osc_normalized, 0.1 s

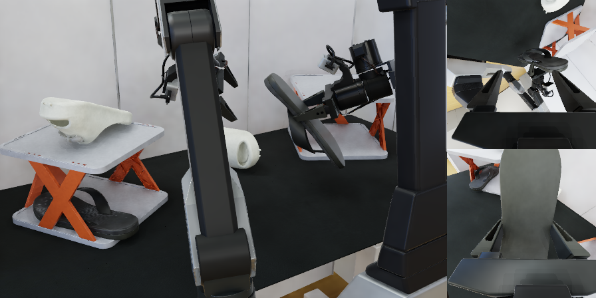R 352 -92 197, 63 67 -39, 74 -67 5, 79. L 340 99 259, 3 -67 -74, 74 -49 47, 94. Camera -490 621 553, 79 -48 -38, -52 -85 -1

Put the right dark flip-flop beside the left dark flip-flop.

[-0.004, 0.009, 0.031, -0.001, -0.074, 0.083, 0.18, 0.005, -0.055, 0.046, -0.083, 0.052, 0.002, -1.00]
